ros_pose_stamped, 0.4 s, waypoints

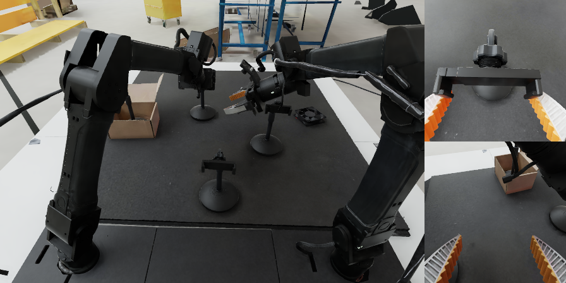R 357 -45 222, 19 84 -51, 97 -23 -2, 70. L 552 62 186, 79 -3 -61, -4 -100 -1, 75. Camera -207 -4 561, 76 2 -65, 2 -100 0
right_pose: {position: {x: 0.3569, y: -0.0454, z: 0.2220}, orientation: {x: -0.686, y: -0.535, z: -0.382, w: 0.312}}
right_gripper: {position: 0.0703}
left_pose: {position: {x: 0.5518, y: 0.0616, z: 0.1856}, orientation: {x: 0.897, y: -0.019, z: 0.442, w: 0.006}}
left_gripper: {position: 0.0752}

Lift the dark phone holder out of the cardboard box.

right_pose: {position: {x: 0.3563, y: -0.0457, z: 0.2222}, orientation: {x: -0.686, y: -0.534, z: -0.382, w: 0.313}}
right_gripper: {position: 0.0697}
left_pose: {position: {x: 0.5550, y: 0.0620, z: 0.1928}, orientation: {x: 0.893, y: -0.017, z: 0.450, w: -0.002}}
left_gripper: {position: 0.0749}
